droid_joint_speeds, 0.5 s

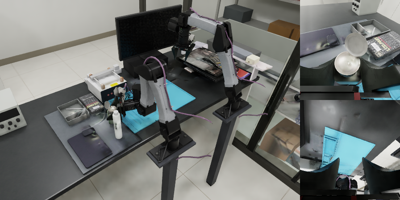R joints 9 117 120 -91 7 74, 374 -161 195, 6 -12 -99, -91 -41 0, 63. L joints -1 117 25 83 -66 -10, 333 377 60, 41 91 -7, 91 -41 3, 53. Camera -489 728 846, 62 -47 -62, -60 -80 0

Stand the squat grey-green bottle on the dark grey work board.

[0.00, 0.00, 0.00, 0.00, 0.00, 0.00, 0.28, 0.15, -0.06, 0.04, -0.06, 0.15, 0.05, 0.86]
